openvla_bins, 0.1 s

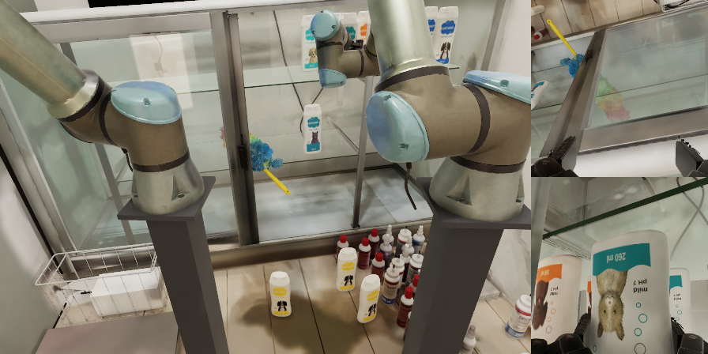R 286 -448 1151, 41 -13 90, -91 -15 39, 64. L -248 -502 839, 11 55 83, -99 -1 14, 88. Camera 1048, -6 -87 -48

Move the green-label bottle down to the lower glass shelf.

127 130 126 128 128 128 164 128 128 128 128 128 128 255
